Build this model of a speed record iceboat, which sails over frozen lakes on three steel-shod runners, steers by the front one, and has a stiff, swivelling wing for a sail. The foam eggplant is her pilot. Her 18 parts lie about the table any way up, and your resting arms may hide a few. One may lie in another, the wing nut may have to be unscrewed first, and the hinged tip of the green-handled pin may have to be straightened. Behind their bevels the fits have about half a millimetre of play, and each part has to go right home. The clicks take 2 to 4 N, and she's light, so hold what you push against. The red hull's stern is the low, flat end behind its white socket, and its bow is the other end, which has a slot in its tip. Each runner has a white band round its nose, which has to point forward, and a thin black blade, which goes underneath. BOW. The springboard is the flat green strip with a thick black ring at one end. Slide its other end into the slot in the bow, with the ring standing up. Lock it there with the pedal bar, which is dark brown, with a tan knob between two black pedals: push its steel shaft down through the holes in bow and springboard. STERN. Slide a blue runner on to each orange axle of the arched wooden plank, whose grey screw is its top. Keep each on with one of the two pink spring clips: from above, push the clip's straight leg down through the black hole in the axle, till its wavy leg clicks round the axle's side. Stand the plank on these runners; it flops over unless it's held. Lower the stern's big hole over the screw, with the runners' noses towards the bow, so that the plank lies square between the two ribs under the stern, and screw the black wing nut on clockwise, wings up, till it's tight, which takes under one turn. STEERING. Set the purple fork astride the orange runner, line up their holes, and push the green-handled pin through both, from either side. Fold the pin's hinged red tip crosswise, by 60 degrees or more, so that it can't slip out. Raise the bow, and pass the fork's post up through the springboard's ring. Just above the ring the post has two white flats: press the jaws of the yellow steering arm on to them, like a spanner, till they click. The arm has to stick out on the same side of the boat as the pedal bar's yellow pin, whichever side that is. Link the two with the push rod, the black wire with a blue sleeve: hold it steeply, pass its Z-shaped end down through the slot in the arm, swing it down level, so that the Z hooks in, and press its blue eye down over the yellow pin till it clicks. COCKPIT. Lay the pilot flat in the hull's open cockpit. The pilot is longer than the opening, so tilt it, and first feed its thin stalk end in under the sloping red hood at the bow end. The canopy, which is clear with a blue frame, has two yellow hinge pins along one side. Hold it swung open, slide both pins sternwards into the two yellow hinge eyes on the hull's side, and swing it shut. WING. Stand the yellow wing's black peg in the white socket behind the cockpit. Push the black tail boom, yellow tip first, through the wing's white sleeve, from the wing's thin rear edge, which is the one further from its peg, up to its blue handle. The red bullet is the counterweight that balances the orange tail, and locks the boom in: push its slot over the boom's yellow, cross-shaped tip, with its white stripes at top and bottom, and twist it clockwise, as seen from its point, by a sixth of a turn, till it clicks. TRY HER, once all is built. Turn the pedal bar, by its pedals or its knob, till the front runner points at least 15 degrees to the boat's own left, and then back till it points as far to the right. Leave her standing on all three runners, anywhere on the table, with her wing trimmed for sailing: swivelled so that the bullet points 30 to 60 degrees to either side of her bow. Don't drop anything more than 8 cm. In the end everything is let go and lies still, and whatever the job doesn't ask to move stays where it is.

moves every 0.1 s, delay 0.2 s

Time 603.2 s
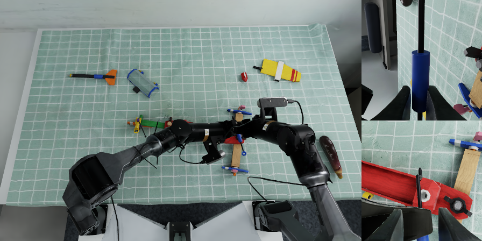C569 R548678317472585545596523515027 L549688313586547520453588492011

R506480524501508501500 L504493481488499496490
R501482525500508503500 L502493481488499496490
R497481529499510505500 L501494480487498495490
R494478535499511507500 L501495479485498495490
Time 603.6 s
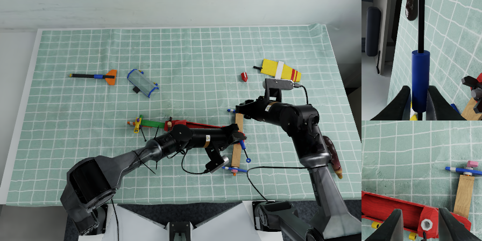C569 R549670329474583549596527506027 L550688307587546515458587476011

R496484525500508505500 L502494483489499496490
R490487524499508506500 L500495484488499496490
R484487526499509508500 L498495483486498496490
R480485530498510510500 L498496481484497495490
